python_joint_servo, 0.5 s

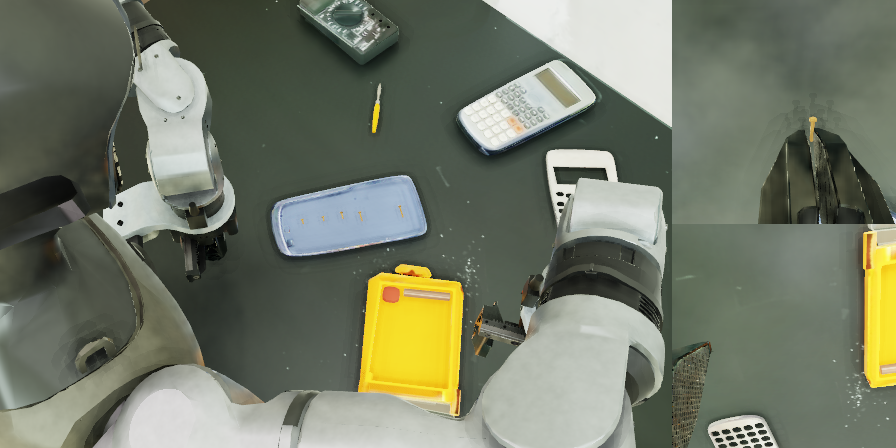R joints -115 -70 109 8 -79 -76 -13, 261 -222 110, -1 -1 -100, -50 86 0, 81. L joints -83 57 -93 -36 32 -32 -68, 142 87 29, -1 0 -100, 54 84 0, 2. Camera 9 -247 695, 33 35 -88, 73 -68 0
right.servo_j([-2.004, -1.218, 1.911, 0.137, -1.370, -1.322, -0.232])
right.gripper.move(0.081)
left.servo_j([-1.444, 1.002, -1.630, -0.622, 0.550, -0.567, -1.181])
left.gripper.move(0.002)

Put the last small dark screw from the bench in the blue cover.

right.gripper.move(0.082)
left.servo_j([-1.448, 1.005, -1.626, -0.629, 0.544, -0.568, -1.184])
left.gripper.move(0.000)
